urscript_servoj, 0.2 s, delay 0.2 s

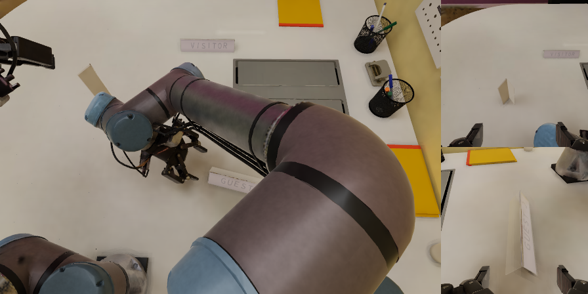R joints 134 -59 92 -84 -111 -24, 315 75 70, -16 -66 -74, -97 23 0, 83. L joints 72 -127 113 -104 -80 -195, 372 345 424, 49 2 -87, 0 -100 -2, 88. Camera 76 2 765, 39 2 -92, 2 -100 -1
servoj([2.3411, -1.0349, 1.6008, -1.4660, -1.9436, -0.4257]) # right
rq_move(15) # right
servoj([1.2500, -2.2199, 1.9718, -1.8176, -1.4019, -3.4027]) # left
rq_move(0) # left

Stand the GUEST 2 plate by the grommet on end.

servoj([2.3390, -0.9328, 1.6149, -1.3520, -2.0327, -0.3286]) # right
rq_move(16) # right
servoj([1.2507, -2.2187, 1.9707, -1.8176, -1.4023, -3.4021]) # left
